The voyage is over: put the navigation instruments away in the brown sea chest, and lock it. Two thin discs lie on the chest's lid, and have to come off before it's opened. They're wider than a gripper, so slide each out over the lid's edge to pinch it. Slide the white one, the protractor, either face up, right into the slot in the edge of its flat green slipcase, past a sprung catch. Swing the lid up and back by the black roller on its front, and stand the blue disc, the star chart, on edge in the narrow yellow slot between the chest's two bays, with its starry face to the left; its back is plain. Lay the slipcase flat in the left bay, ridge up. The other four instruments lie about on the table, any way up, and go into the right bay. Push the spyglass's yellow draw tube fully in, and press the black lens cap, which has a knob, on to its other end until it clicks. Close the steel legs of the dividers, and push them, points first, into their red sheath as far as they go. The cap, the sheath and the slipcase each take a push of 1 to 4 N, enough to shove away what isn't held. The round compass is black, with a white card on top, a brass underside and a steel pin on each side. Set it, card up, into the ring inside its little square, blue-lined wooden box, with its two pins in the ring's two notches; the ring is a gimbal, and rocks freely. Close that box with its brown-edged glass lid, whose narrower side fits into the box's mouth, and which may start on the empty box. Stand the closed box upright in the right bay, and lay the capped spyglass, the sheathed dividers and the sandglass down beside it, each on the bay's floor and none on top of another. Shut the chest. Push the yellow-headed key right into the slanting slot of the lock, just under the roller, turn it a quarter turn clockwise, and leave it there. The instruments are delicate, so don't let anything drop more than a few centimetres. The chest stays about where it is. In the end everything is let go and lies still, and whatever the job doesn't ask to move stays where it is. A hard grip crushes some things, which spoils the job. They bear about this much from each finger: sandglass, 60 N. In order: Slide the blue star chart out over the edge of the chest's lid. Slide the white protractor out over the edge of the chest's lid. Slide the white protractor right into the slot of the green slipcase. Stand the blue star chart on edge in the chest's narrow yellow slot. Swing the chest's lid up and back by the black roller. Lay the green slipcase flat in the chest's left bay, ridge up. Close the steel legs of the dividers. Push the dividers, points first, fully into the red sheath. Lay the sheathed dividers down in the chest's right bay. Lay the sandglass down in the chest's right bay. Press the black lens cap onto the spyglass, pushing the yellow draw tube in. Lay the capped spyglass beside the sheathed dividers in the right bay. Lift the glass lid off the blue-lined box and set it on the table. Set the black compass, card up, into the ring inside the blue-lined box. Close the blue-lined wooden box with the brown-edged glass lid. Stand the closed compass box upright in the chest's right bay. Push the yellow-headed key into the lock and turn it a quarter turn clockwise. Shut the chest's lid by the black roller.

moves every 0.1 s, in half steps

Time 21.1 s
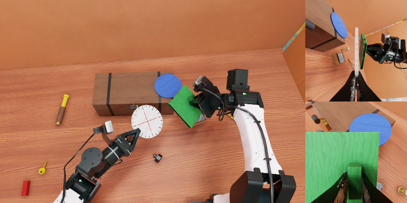C564 R534673341440571536561512579016 L489668308569514571539410480004

R444510518501494518490 L514518468510476517497
R436512515501492518490 L524520458511480518497
R448510509497494518490 L509512472511478516497
R460508507496496515490 L501512486510478513497
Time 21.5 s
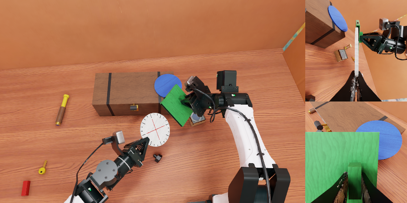C564 R527676343435567536558513581016 L497671301566517573548415477004

R470504507498496513490 L499514494510480510497
R472502507499496512490 L502518497508482509497
R475500507500496510490 L500516497506484509497
R481498506498496509490 L491510498504488505497
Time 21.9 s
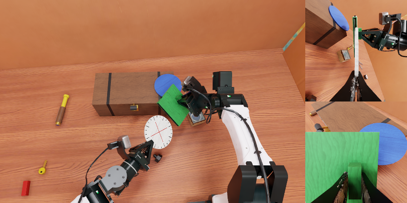C564 R524677343434566536557514581016 L500674299562518577554419476004

R485496504498496509490 L488502509504488501497
R489496504500496507490 L491498516504490498497
R489494504500496507490 L495500516503492500497
R489494504500496507490 L497494518502494497497
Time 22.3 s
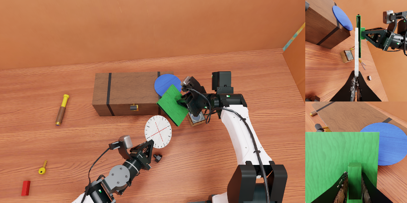C564 R523677343433566535557515581016 L500677301560521578556420478004

R489494504501496508490 L497484520505494494497
R492492504502496507490 L497476518506494492497
R495490504 L495476514505494494497
R498494503 L493474510505496494497
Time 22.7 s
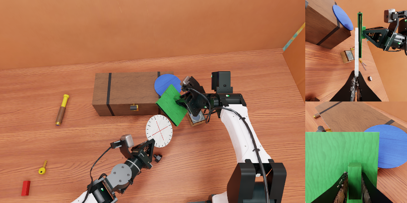C564 R522677343431564534556517581016 L501677302559521578556420478004

R499494504 L493476510505496494497
R502494504 L491478508505496494497
R502494504 L491478508505496494497
R502494504 L492480507505496494497
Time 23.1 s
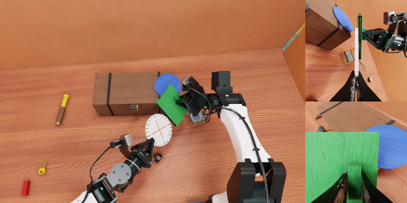C564 R522677343430563533555518582016 L501677302559520579556420478004

R502494504 L496480505504498495497
R502494504 L496484502
R502496504 L497488500
R500498503
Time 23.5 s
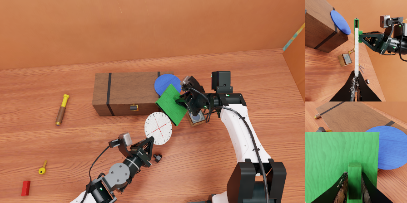C564 R522677344430563534555517582016 L500674303559517579554419477004

R502498501
hold
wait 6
R497500500
R496500499
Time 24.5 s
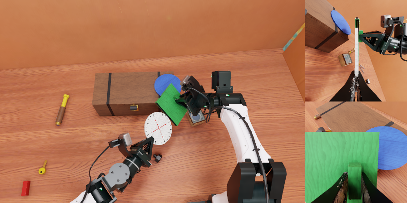C564 R522676344430563534555517582016 L500674303558517579555419477004

R490500497500498500490 L498502503
R485500494498496499490 L496502505500498500497
R479502492 L494502505
R479502492498494499490 L492502507500496500497
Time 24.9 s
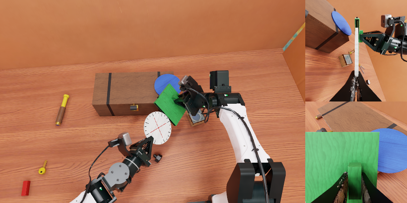C564 R520676344430563533553516583016 L500674303558517580555419478004

R483504492 L492502507
R488502493 L496502505
R492502494 L498502503
R495502496
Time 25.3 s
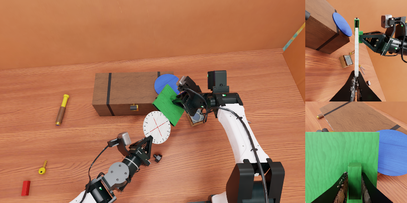C564 R519676343429563532552516584016 L499674304557517580555419478004

R495502496
R495502496
R495502496
R498502496
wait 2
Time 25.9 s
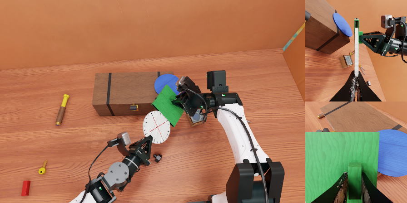C564 R518676343429563531552516584016 L499674304557517580555419478004

hold
hold
L502502507
L506502512
L508502513
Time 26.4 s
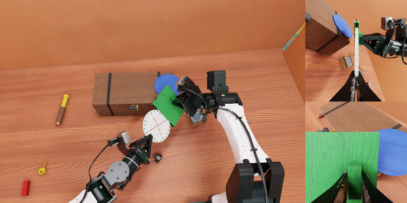C564 R518677343430564531552516584016 L499674305556517581555419479004

L508502513500500500497
L510504513
L510504513
L510502513
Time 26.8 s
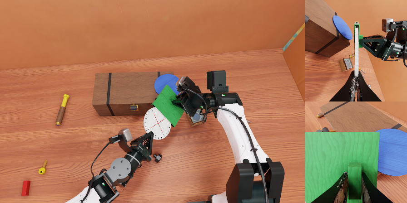C564 R518677343430564531552516584016 L500674308555516582555419479004

L510502513500500500497
L512502511
L512504511
L510502513
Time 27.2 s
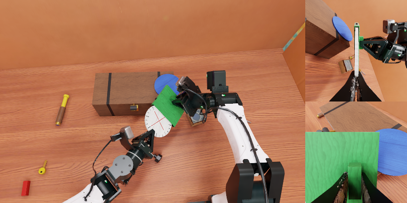C564 R518677343430564532552516584016 L501674310555516582555419480004

L512502511
L512504511
L514504511
L514506511
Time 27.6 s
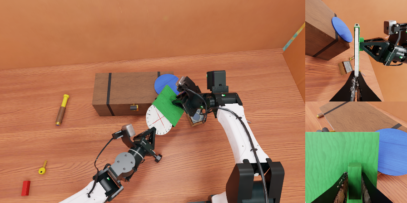C564 R519677343430564532553517583016 L502674312554516582555419480004

L513504512
L512504514
L510504513
L510504513
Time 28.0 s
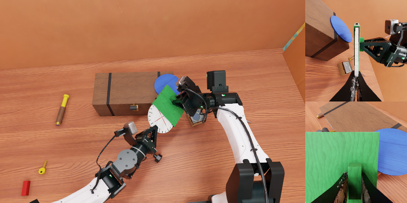C564 R519677343430564532553517583016 L504675314555516582555419480004

L512504514
L510504513
L509504514
L511504516
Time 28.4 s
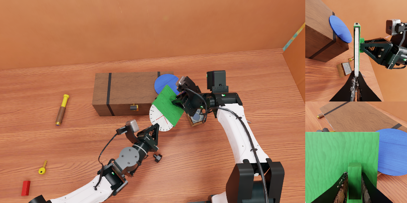C564 R518676343430564531553517583016 L505675316555516582554419480004

L509504514502502501497
L509504514
L511506516
L511504516
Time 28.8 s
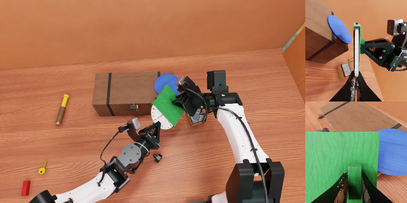C564 R518676343430564531553517583016 L507676318555516582554419479004

L509504514500502500497
L508504516
L508504516
L510504517
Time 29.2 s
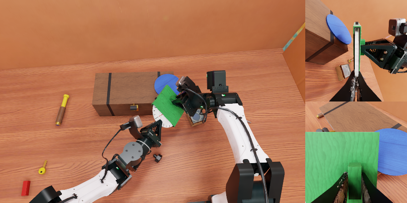C564 R519677343430564532553517583016 L508677320555516582554418479004

L510502517500502500497
L510502517
L510502517
L510504517
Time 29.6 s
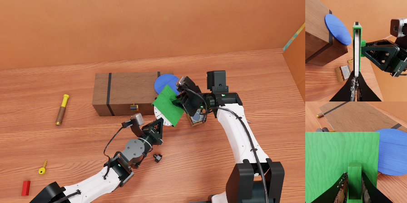C564 R519677343430564532553516584016 L509677322556516582554418479004

L510502517
L510504517503502500497
L510504517
L510502517
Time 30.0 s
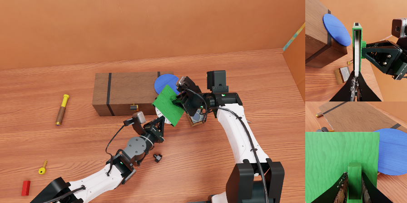C564 R519677343430564532553516584016 L511678324556515582553418478004

L510502517
L510502517
R495500496 L510502520
R491498496 L505502516
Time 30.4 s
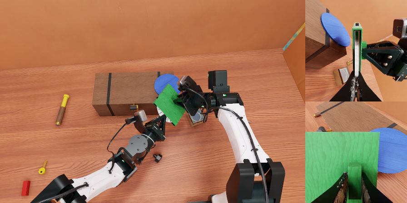C564 R520677344431565534554515583016 L512678326556515581553418478004

R488498493 L503500512
R486498492498496503490 L502500511
R486498492498496503490 L502500511
R486498492498496503490 L502500511
R486498492499496504490 L502500511
R486498492499496504490 L502500511
R484498491496496505490 L502500511
R486500489496496505490 L502500511
R486498489496496505490 L502500511
R494500495499498502490 L502500507
R500500500500500500490 L504500501
R504500501 L504500498500502500497
R508500503501502498490 L504500495
R508500503 L504500495500502500518
R506500502 L504500495500502500518
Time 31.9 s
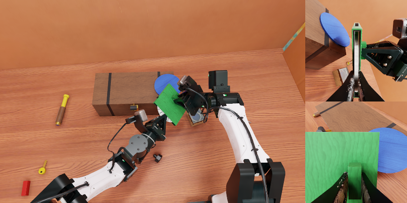C564 R520677344432565534554514583016 L512678326557514581553418478008

R506500502 L504502495500502500513
R508502506 L504502495
R508502506 L504502495
R506502505 L504504495
R506502505 L502502491
R506502505 L497502488
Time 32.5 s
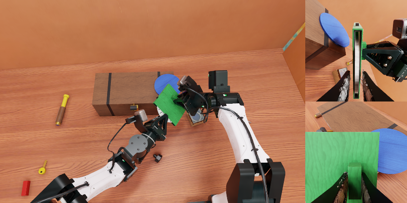C564 R520676344431564533554515583016 L512678326557514581553418477021

R506502505 L492502487
R505502504 L490502483
R503500502 L492500484
L492496487
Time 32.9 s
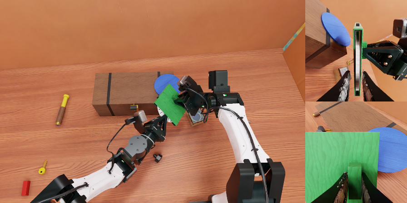C564 R521677344432565534554514583016 L512678325557515581553418478021

L494496488500500500479
L494498488500500500479
L496500489500500500495
L496500489
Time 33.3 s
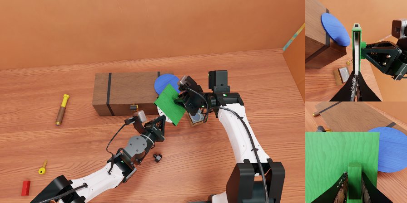C564 R521677344432565534554514583016 L511678325557514581553418478004

L497500490
L498500493
L501502496
L501502498
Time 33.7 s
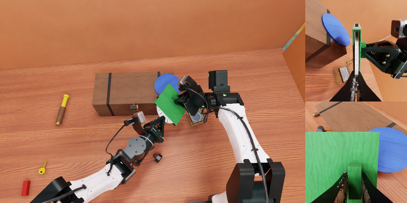C564 R521677344432565534554514583016 L511678324556514581553418478004

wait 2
L502502504
L503504510
L503504512
L507506518501502498497
L509506522
L510508520
L512508524501502498497
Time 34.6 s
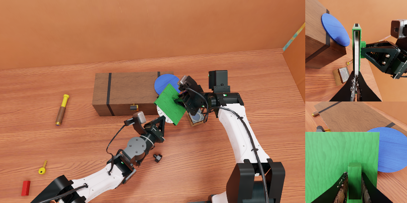C564 R521677344432565534555513583016 L511678324556513582552418477004

L514508528
L514506528
R495498496 L509504524
R495498496 L509502522
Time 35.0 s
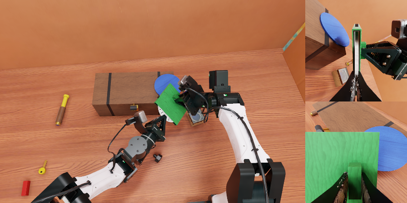C564 R521677345433566535555513582016 L512678325557512581552418477004

R495498496 L507504520
R495498496 L507502520
R495498496 L507502520
R497498498 L504502515
R495498496 L503502510
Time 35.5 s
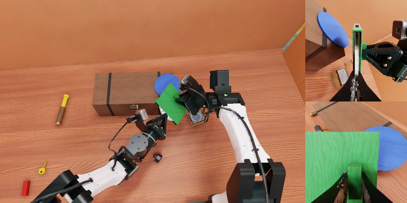C564 R522677345433565536556513582016 L513678327558512581551417476004

R495498496 L500502507
R492498497 L498502506
R492498497 L496502505
R491498496 L496500505
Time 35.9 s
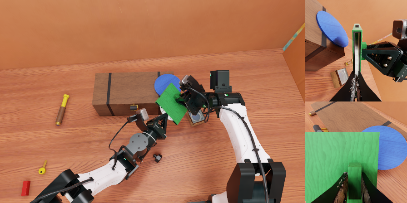C564 R522677345434566536556512582016 L514678327558512580551417476004

R495498496499500502490 L502500501500500500514
R498500499 L505500496500502500507
L504502495500502500517
L501504496500500500511
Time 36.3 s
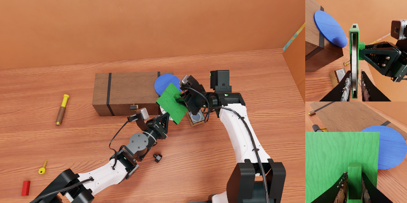C564 R522677345433565536556513582016 L514678327559512580550417475020

L501506496499500502507
R503502502 L501504496
R506506505502502494490 L499500494
R506506505502504494490 L499500494
R506506505502504494490 L499500494
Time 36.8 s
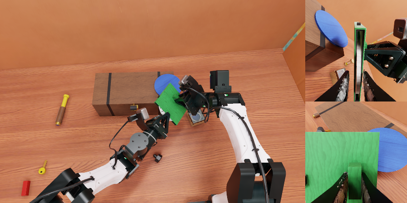C564 R521676344431564535555514582016 L514678328559512580550417475023

R506506505501504496490 L499500494
R506506502 L481498471
R504504501 L461494449
R503504500 L446488435
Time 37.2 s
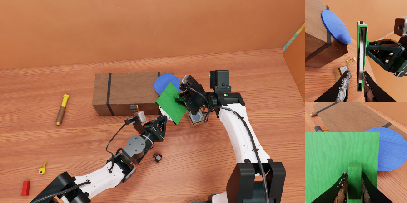C564 R522677345433565536556512582016 L510679324559513580551418476023

R504498495 L434478458502494501500
R502494491 L423482483499492504500
R501490488498500499490 L414490498498490506500
R503494490 L436492499500494503500
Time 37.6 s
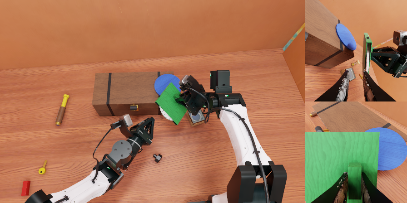C564 R522676344433565536556512582016 L498676322553514584554418480023

R504478481 L442492497499498504500
R505460469498500496490 L435496497497498508500
R507438463501500496490 L419490502497496508500
R509420464505500494490 L420484503500496507500
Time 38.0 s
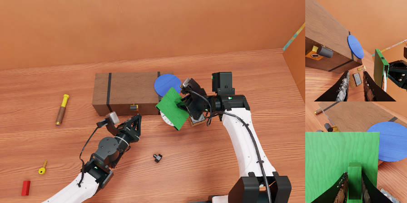C564 R523672337435569533557516580016 L485674325547518586558420486023

R509412467508500493490 L425486504498496509500
R509412464508498493490 L428490504497496510500
R507436480509498494490 L456492499500500507500
R504438478509498494490 L456484505501500506500
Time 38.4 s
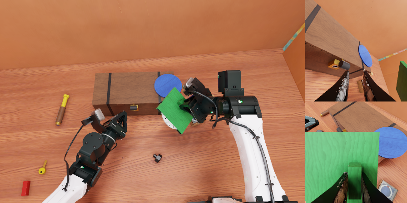C564 R524660330437570533558515580016 L473674327540523588562422492023

R502438467503498492490 L448482509498498509500
R501426456504496491490 L432470517500492510500
R497436473509496494490 L458456513506498505500
R493442470509496492490 L458452519508496506500
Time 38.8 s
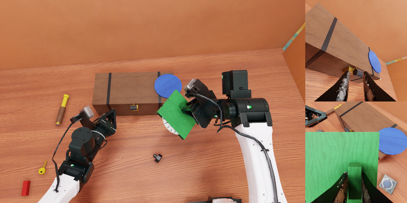C564 R524651323439572532558513580016 L462673330533529590567425500023

R488448459501498488490 L451458523504494508500
R485442446498500486490 L436456529502490511500
R492450467503502490490 L457458521504494508500
R482464467502504487490 L461458526503492510500
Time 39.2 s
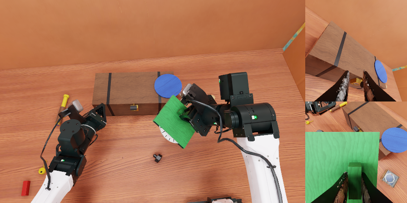C564 R521644315442576530557511581016 L453670334525532591570428506023

R469482457495506484490 L455462531499488512500
R461486446490506480490 L441458543499482514500
R458500456491510478490 L459460549497480518500
R454518468494514478490 L479464552496478519500
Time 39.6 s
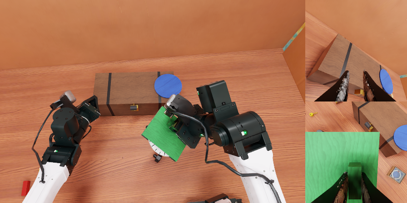C564 R511642304449582526555508583016 L445665340515537591574434515023

R452538477492516477490 L489462554496476519500
R473536493492518481490 L495470536499482514500
R478550503490518483490 L494482518503488510500
R470562510492516481490 L495492506502492507500
